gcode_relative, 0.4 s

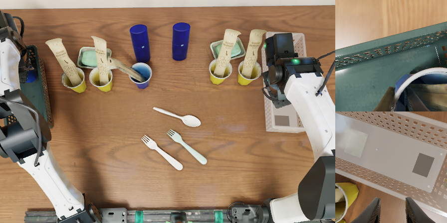R 345 -299 157, 20 -38 -90, -96 -28 -9, 26. L 442 504 102, 6 45 -89, 100 -1 6, 11. Camera 41 30 900, 32 0 -95, -2 -100 0

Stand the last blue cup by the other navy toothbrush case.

T1 G91 G1 X0.0 Y0.0 Z0.0 A0.0 B0.0 C0.0 S26.4
T2 G91 G1 X-43.8 Y-50.7 Z58.6 A0.6 B-0.3 C-10.5 S0.0
